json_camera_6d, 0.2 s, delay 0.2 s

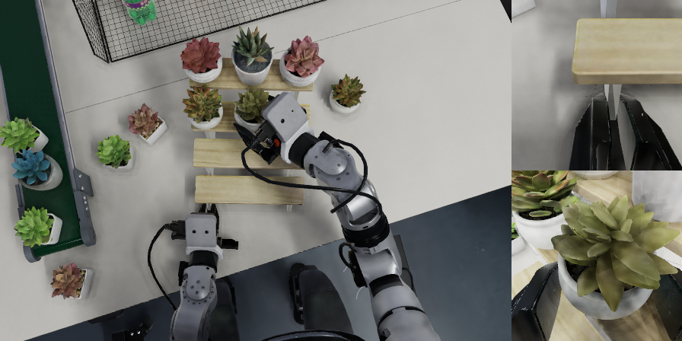R -5 -91 712, -68 -54 49, 69 -70 19, 60. L -86 66 822, 3 -78 62, 100 3 0, 8. Camera 825, 0 -23 -97
{"right": {"position": [-0.005, -0.091, 0.712], "rotation": [-0.248, -0.466, -0.849, 0.685, -0.704, 0.186], "gripper": 0.060}, "left": {"position": [-0.086, 0.066, 0.822], "rotation": [0.020, -0.623, -0.782, 0.999, 0.032, -0.001], "gripper": 0.008}}

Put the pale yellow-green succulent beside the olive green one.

{"right": {"position": [-0.009, -0.092, 0.719], "rotation": [-0.249, -0.459, -0.853, 0.678, -0.712, 0.185], "gripper": 0.075}, "left": {"position": [-0.086, 0.066, 0.821], "rotation": [0.019, -0.624, -0.782, 0.999, 0.032, -0.001], "gripper": 0.000}}
